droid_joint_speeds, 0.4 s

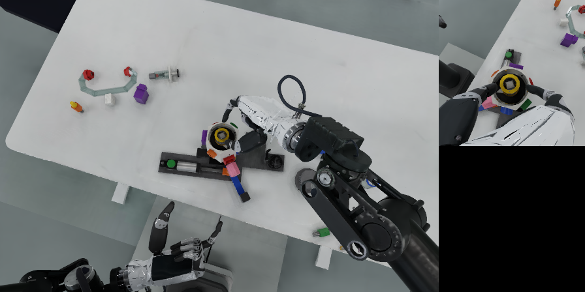R joints 75 -20 10 74 -56 18 -12, 420 46 199, -33 58 -75, 88 48 -2, 39, tips 0 99 197, -1 167 206, -11 117 143, -31 122 144, -48 129 144. L joints 11 22 -26 -105 -64 -20 16, 246 41 166, 98 -6 19, 1 -95 -32, 91, tips 25 75 196, 26 189 207, 31 119 145, 50 121 142, 66 128 140. Camera 241 -21 760, 25 12 -96, 36 -93 -2

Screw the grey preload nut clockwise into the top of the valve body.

[0.06, -0.02, 0.02, -0.02, 0.04, 0.06, -0.01, 0.53, 0.000, 0.000, 0.000, 0.000, 0.000, 0.000, 0.000, 0.000, 0.000, 0.000, 0.000, 0.000, 0.000, 0.000, 0.000, 0.00, 0.00, 0.00, 0.00, 0.00, 0.00, 0.00, 0.00, 0.000, 0.000, 0.000, 0.000, 0.000, 0.000, 0.000, 0.000, 0.000, 0.000, 0.000, 0.000, 0.000, 0.000, 0.000]
